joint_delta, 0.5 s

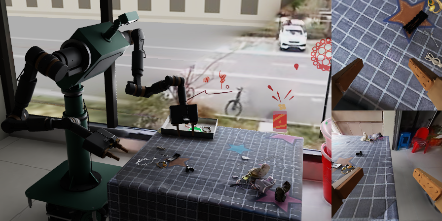R joints 109 -91 76 123 -29 -30 -157, 350 -433 129, 93 -1 -37, -1 -100 1, 72. L joints -150 -124 124 -84 7 86 22, 505 -11 72, 26 -46 -85, -86 -50 1, 66. Camera 1005 -1675 832, -32 88 -34, 94 34 0

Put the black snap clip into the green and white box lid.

R498501503499501504501500 L473441532691471359527499
